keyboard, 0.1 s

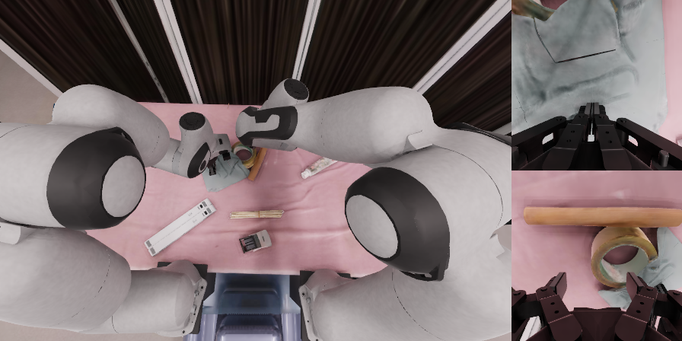R 4 751 431, -32 94 12, -36 0 -93, 68. L -162 844 342, 1 100 -1, 26 -1 -97, 1. Camera 871, 1 93 36, 100 -1 0

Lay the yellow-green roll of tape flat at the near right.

R> a2 f6 w1 x23 L> f1 x1
